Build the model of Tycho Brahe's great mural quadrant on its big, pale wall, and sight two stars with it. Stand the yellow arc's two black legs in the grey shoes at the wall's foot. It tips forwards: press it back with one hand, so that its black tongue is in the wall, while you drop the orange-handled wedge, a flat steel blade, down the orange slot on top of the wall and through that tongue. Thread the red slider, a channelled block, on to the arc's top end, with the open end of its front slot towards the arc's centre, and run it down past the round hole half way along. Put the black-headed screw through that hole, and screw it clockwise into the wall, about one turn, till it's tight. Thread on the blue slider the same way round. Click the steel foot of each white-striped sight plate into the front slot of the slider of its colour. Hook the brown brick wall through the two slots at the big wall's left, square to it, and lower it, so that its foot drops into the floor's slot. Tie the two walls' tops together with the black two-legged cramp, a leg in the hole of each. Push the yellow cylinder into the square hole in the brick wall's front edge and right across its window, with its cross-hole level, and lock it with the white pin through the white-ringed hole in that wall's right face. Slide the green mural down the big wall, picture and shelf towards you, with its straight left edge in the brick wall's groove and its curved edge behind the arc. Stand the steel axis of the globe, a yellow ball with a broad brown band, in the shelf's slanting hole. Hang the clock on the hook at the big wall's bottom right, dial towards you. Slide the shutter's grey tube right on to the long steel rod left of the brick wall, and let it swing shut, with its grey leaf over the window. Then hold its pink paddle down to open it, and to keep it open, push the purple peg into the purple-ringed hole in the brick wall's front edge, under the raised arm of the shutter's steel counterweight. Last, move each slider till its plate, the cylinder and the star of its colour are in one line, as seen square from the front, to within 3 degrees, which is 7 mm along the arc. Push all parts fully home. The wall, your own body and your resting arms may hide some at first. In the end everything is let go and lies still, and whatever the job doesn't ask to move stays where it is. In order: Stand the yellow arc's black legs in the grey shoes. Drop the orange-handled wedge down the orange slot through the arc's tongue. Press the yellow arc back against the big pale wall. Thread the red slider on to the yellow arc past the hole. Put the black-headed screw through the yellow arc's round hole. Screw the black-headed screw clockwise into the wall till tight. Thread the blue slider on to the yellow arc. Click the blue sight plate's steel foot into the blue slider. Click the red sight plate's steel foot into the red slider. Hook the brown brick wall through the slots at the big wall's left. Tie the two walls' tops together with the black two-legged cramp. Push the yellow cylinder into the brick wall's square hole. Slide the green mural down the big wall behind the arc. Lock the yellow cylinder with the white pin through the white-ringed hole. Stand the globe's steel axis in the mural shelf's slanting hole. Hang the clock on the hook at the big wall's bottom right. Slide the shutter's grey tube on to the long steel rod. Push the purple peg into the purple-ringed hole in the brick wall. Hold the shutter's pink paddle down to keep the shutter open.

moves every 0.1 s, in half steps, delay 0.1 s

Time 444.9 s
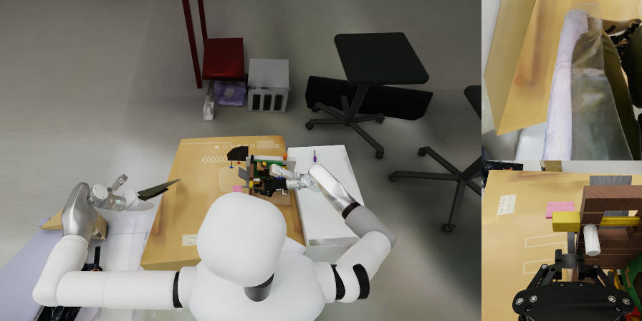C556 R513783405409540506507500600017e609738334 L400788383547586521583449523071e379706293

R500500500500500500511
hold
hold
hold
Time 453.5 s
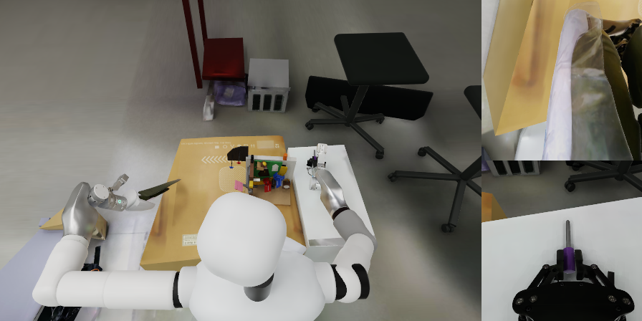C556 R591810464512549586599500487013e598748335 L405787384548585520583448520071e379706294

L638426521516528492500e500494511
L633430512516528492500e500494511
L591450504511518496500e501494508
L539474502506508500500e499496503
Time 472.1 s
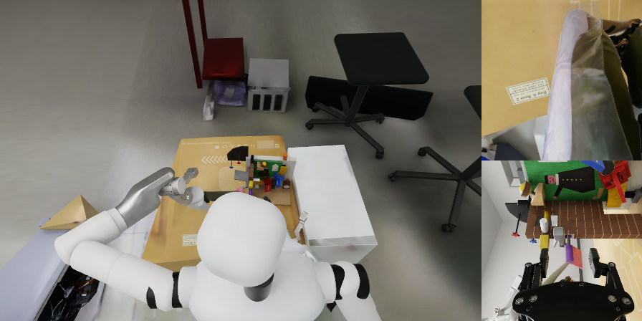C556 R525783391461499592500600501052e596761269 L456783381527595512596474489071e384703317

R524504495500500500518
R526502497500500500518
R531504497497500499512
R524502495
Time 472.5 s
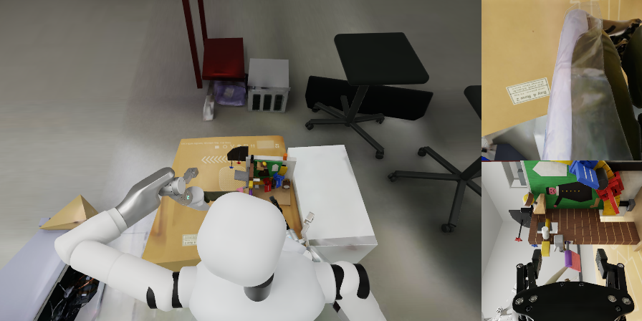C556 R530783390461499592500600501069e600758268 L456783381527595512596474489071e384703317

R518502496e505492490
R514502497e501494491
R515500499
R514500497
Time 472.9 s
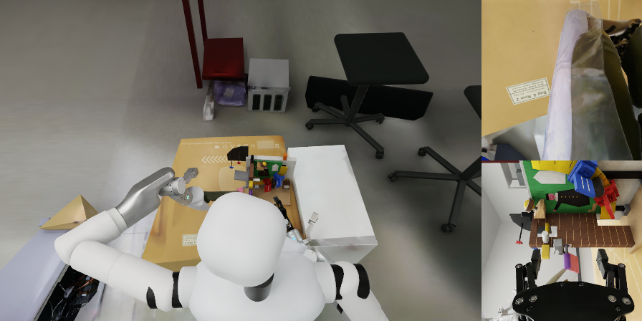C556 R533783390461500592500600500069e601757267 L456783381527595512596474489071e384703317

R514502497
R512502498
R507502497
R503502497
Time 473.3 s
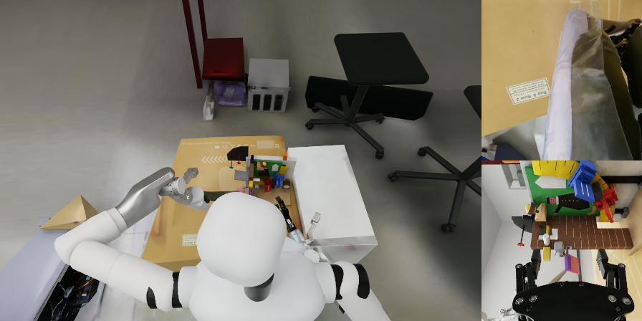C556 R535783390461500592500600500069e602756266 L456783381527595512596474489071e384703317

hold
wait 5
L496494500
L491486499
L489480500
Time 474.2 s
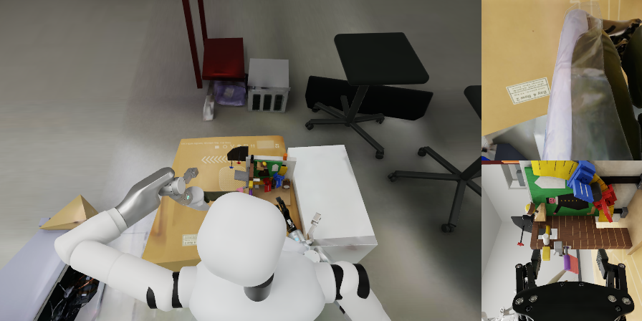C556 R536783389461500592500600500069e603756266 L455783381527596511596474490071e384703317

L490478502
L488476502
L487474500
L485472501
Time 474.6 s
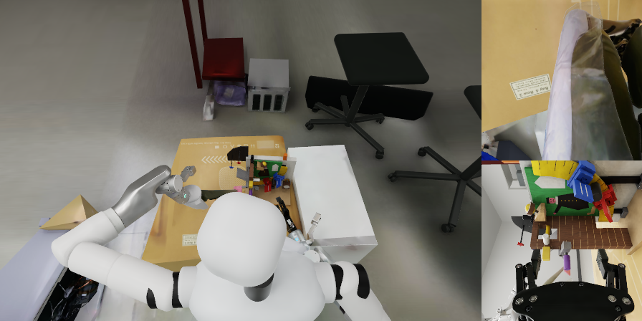C556 R536783389461500592500600500069e603756266 L453779381527596511596474490071e383702315

L484470502
L486476503
L484478504
L481476501
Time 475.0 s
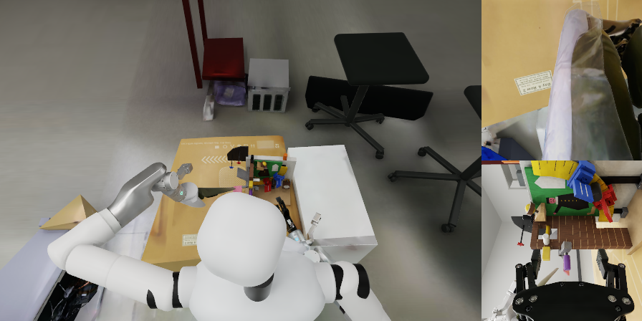C556 R536783389461500592500600500069e603756266 L451775381528596511596474489071e382701313

L479474501
L477478500
L476484498
L476488498
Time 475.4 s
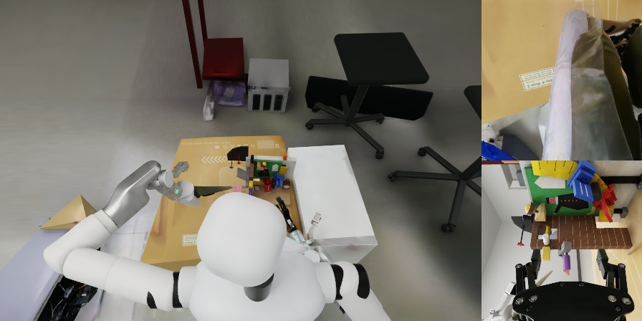C556 R536783389461500592500600500069e603756266 L447771380528596511596474489071e381700310

L478488498
L480490499
L481490501
L483490500
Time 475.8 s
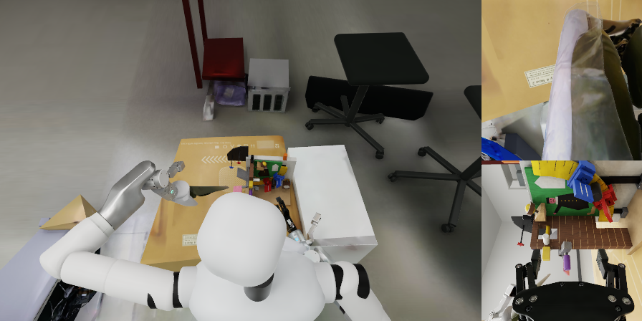C556 R536783389461500592500600500069e603756266 L444770380528596511596473489071e381700307

L483492500
L483492500
L485492499
L487492500
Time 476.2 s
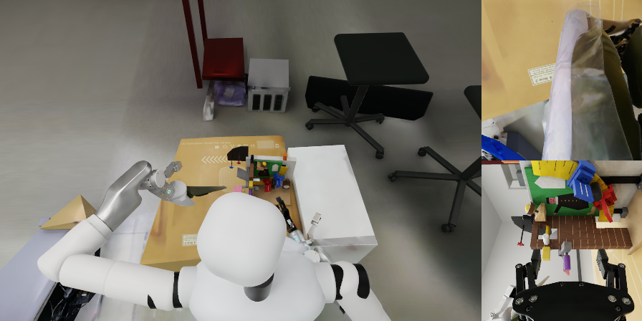C556 R536783389461500592500600500069e603756266 L441769379528596511596474489071e380700305

L487494500
L487494500
L488494502e500488494
L490494502e498488494
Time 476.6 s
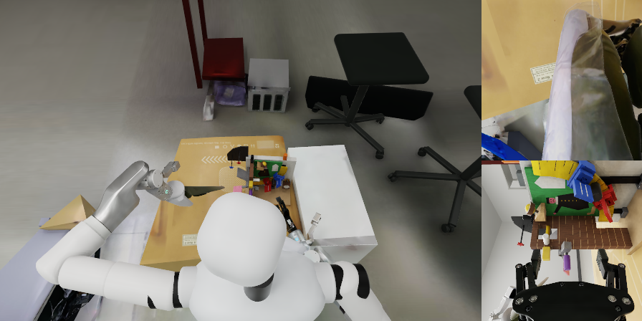C556 R536783389461500592500600500069e603756266 L440768379527596511596474489071e380699304

L491492504
L493492503
L491496499
L491498499
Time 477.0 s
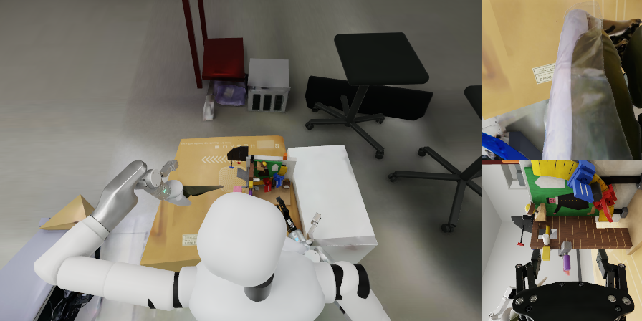C556 R536783389461500592500600500069e603756266 L439767379528595511596474489071e380698303

L491498499
L491496499
L489496498
L489496500
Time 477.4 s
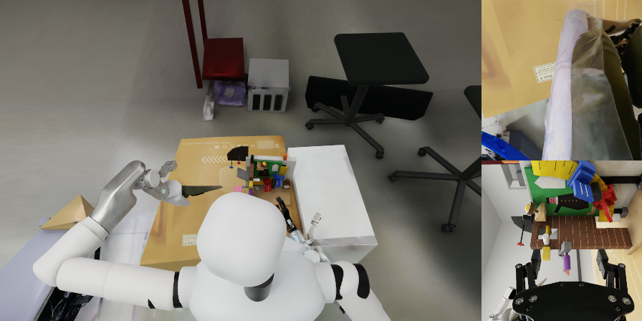C556 R536783389461500592500600500069e603756266 L438767379528595511596474489071e379698302

L492496501
L494498500
L496498501
hold
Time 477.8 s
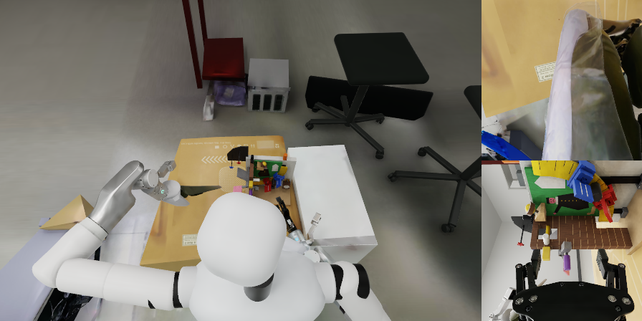C556 R536783389461500592500600500069e603756266 L437767378528595511596474489071e379698302

hold
hold
hold
hold
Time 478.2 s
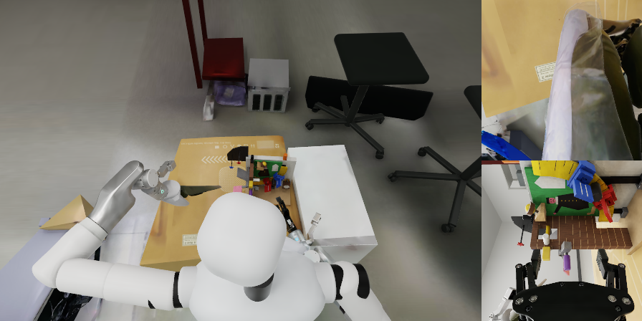C556 R536783389461500592500600500069e603756266 L437767379528595511596474489071e379698302

hold
hold
hold
hold
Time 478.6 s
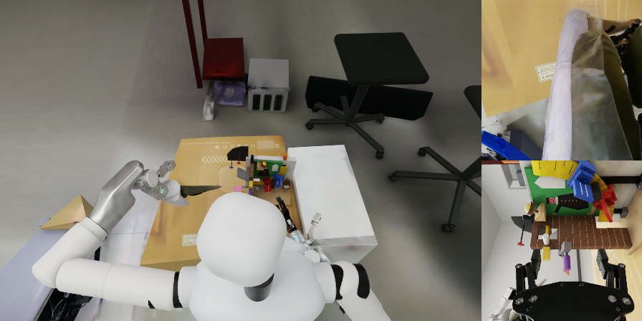C556 R536783389461500592500600500069e603756266 L437766379527595511596474489071e379698302

hold
hold
hold
hold
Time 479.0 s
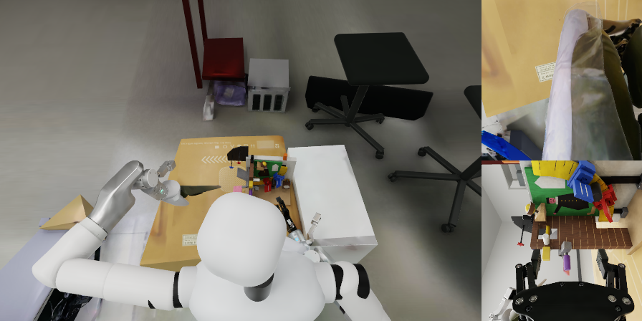C556 R536783389461500592500600500069e603756266 L437766379527595511596474489071e379698302

done
